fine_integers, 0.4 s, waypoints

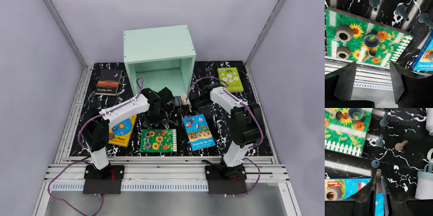R 288 -102 111, -15 79 -60, 97 24 8, 9. L 212 34 117, 12 -1 -99, 35 -94 5, 56. Camera -170 -14 957, 51 3 -86, 1 -100 -2
28811,-10171,11104,-14006,-18694,-7964,886,21168,3406,11705,30587,5555,1836,5571

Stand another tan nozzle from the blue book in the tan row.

33300,-6310,11371,-13914,-14153,-10485,236,20779,3315,7747,30809,6616,-208,5602
